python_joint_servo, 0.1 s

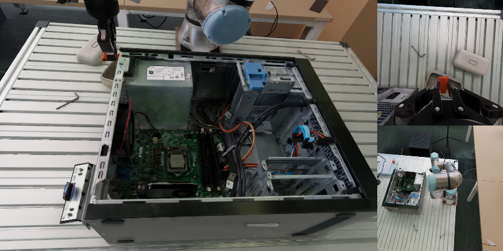R joints 12 -105 143 -128 -90 -171, 192 -265 81, 0 1 -100, -100 -5 0, 25. Camera 735 -123 484, -59 11 -80, 5 99 10
arm.servo_j([0.206, -1.839, 2.491, -2.228, -1.575, -2.983])
arm.gripper.move(0.025)

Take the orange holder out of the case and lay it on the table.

arm.servo_j([0.205, -1.846, 2.492, -2.230, -1.573, -3.030])
arm.gripper.move(0.011)
